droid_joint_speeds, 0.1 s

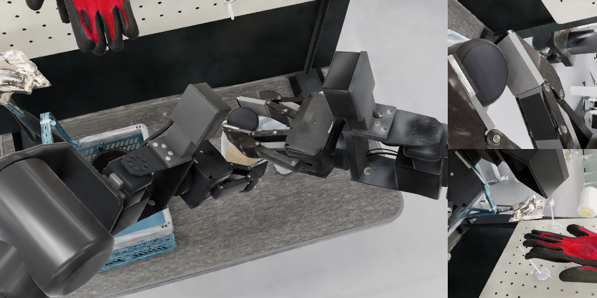R joints -14 -36 15 -141 -53 58 -1, 428 -42 387, 61 72 -34, 76 -64 0, 39. L joints -38 33 -44 -123 51 62 -5, 429 -43 309, 35 -75 -56, -91 -42 -1, 71. Camera 149 59 921, 42 -12 -90, -27 -96 0

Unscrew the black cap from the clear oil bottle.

[0.00, 0.01, 0.02, 0.01, 0.00, 0.01, 0.00, 1.00, 0.00, 0.01, 0.01, 0.00, 0.01, -0.01, -0.01, 0.29]
